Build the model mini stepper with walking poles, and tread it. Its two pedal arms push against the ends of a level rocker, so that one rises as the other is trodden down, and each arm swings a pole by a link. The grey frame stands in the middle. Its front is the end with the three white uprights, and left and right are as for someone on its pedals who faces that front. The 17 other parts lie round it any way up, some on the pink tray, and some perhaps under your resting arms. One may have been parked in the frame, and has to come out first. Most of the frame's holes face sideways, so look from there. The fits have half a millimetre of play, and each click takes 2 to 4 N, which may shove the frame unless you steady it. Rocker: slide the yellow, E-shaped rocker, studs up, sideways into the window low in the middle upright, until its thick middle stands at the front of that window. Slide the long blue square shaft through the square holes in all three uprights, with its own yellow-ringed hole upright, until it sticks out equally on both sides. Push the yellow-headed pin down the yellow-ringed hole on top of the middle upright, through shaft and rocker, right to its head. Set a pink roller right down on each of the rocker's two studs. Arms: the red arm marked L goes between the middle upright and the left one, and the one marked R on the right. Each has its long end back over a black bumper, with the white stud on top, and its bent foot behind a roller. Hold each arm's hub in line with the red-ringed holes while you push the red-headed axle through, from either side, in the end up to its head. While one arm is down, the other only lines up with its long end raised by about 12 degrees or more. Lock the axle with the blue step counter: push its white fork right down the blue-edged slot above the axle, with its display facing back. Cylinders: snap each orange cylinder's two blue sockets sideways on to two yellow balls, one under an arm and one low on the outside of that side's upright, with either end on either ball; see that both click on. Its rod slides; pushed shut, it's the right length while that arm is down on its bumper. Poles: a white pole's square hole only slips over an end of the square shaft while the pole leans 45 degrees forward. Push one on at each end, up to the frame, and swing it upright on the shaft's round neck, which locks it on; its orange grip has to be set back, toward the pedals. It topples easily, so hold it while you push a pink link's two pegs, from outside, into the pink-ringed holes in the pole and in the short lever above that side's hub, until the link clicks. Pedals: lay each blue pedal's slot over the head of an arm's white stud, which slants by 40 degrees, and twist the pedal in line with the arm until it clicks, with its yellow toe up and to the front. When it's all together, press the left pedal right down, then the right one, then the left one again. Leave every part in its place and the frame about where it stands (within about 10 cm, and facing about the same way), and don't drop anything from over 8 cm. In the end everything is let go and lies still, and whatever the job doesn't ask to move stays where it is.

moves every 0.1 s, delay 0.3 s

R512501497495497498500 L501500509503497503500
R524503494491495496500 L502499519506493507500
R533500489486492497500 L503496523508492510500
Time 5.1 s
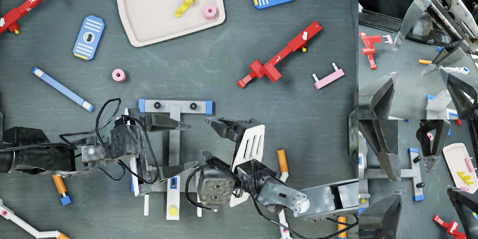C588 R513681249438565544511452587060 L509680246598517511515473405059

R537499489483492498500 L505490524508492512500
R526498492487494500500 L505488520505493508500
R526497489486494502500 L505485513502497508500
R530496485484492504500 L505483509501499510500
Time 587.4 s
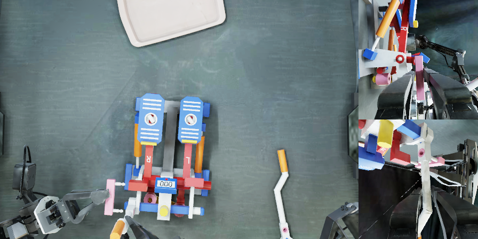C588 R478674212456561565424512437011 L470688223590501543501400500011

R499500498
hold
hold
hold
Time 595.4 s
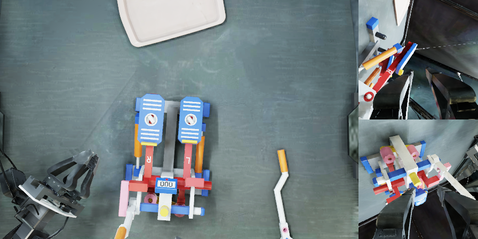C588 R496678202461576552410457495030 L464681241557517580475410537017

R517511492487516506500 L492494514485483493500
R518511491487516506500 L491494512485483492500
R518511491487516506500 L490494511485483492500
R518511491487517505500 L490494510485483491500
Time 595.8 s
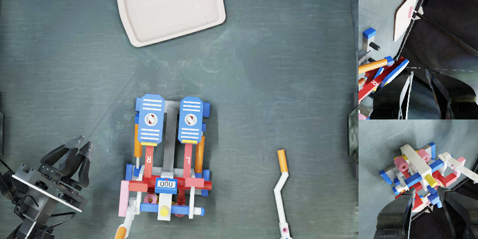C588 R502681201464581546417450524030 L461679248539528588457421544017

R519511491487517505500 L491494509485483491500
R519511491488518505500 L491494507484483491500
R519511492488518504500 L490494506485483491500
R519511492489517504500 L491494504485483491500
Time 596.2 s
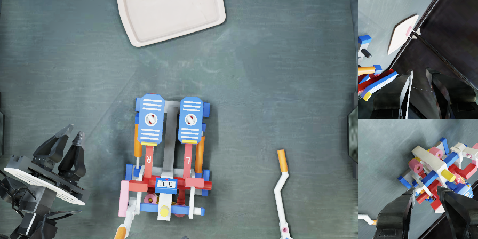C588 R508684200467585541429449549030 L457678252524540589442433546017

R519511492489518504500 L491494503485483491500
R519511492489518503500 L492494502485483491500
R520511491489518503500 L492493500484483491500
R520511492489519503500 L492492499485483491500
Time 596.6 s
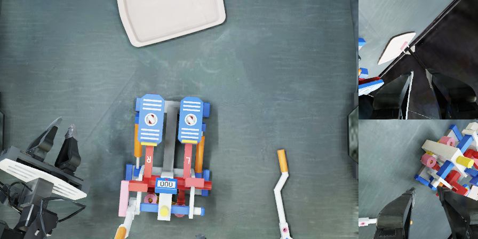C588 R514686199471589536447454571030 L452677255510552585427446542017

R520510492489519502500 L493492498485483490500
R520511493490519502500 L494492496485483491500
R520511493491519502500 L494491496484482491500
R520511494491519502500 L494490494485483491500
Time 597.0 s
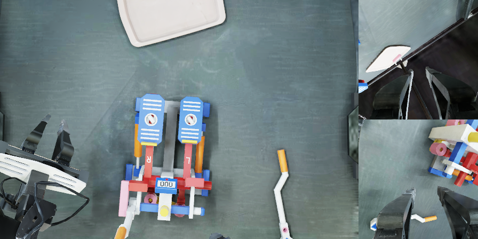C588 R520688198475592531469462587030 L448675256499565576415460533017

R521511493491520501500 L495489493485483490500
R520510493491520501500 L497489492485483490500
R520510494492520500500 L498489491484483490500
R520511494492519500500 L503492490484483490500
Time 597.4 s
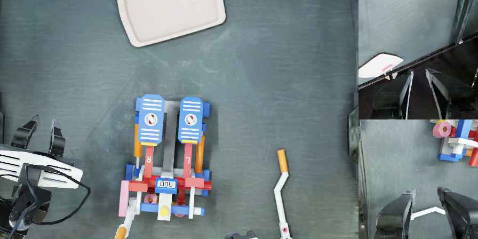C588 R526690198478594526494472596030 L445673255491577563406472520017

R520512494492520500500 L508494489484483489500
R521512494492520500500 L517500489485483489500
R520511494493520499500 L524503488486483489500
R520510494493520499500 L528506489486483489500
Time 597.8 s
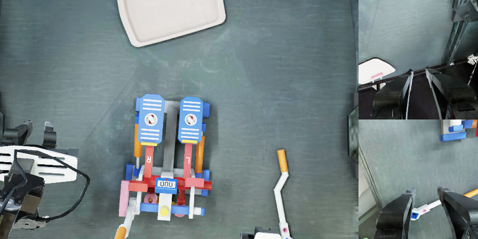C588 R533692198483596521520482596030 L443671253487588547401483504017

R520511495494521499500 L531507490486483490500
R519511496494519499500 L531506492487484490500
R517510496495516498500 L529504494489485491500
R514510496496513498500 L525502494491488491500
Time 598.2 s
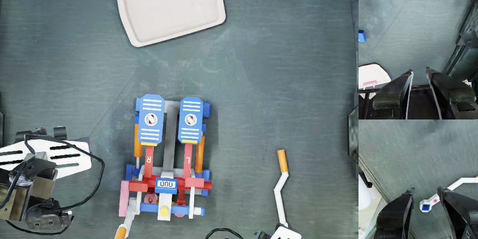C588 R539694197487598516545491589030 L449673251489595530401493485017

R509508495498508498500 L518499495494492493500
R509508496499506498500 L516498496495494494500
R509508497499506498500 L516497497495494495500
R509508496498506498500 L516498497495493495500
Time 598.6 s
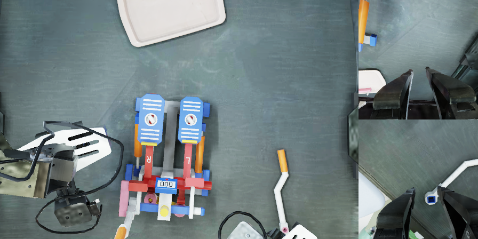C588 R543695197489599512562497578030 L456676250492598518405498469017

R508508496498506498500 L517497498495493494500
R508509497499506498500 L517497497496494494500
R508508497499506498500 L516497497496494495500
R507508497499505498500 L514497497496495495500
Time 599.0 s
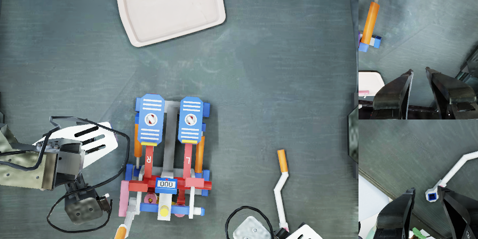C588 R545696197491599511568498573030 L459677250494599513407499463017

R505507497 L512495498497497496500
R504507497 L509495498498498496500
R504507497 L508495497499499497500
R503507497 L508495498499499497500
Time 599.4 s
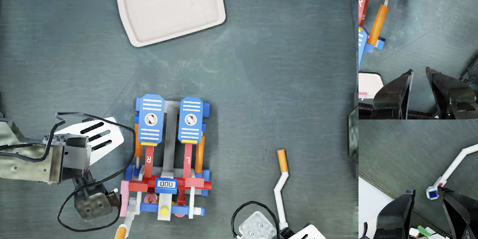C588 R547696197492599510573499568030 L462678250496599510409500458017

R503507497 L507495497499499497500
R503506498 L506496498
R502506499 L504497499
R501504500 L502498499
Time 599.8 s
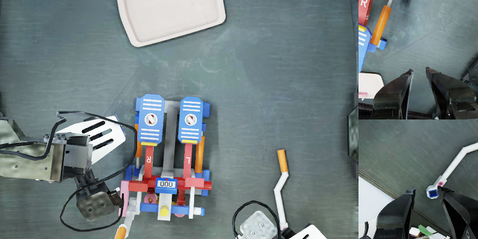C588 R547696197492599509573500568030 L463677250497600509410501457017

R500502499
hold
hold
hold
